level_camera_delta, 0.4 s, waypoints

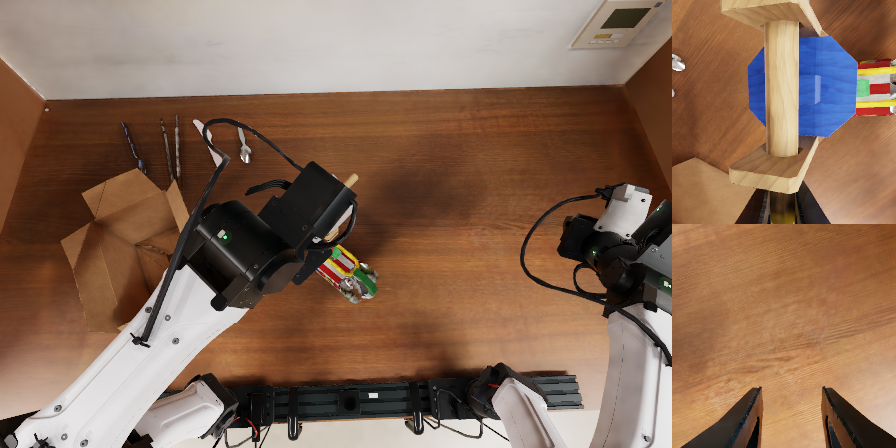R 426 587 228, 20 71 67, 96 1 -29, 30. L -59 517 187, -1 90 44, 69 32 -64, 12. Camera 793, 0 93 36, 100 0 0

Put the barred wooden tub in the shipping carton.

R500500500500500500500 L444467478513451495488
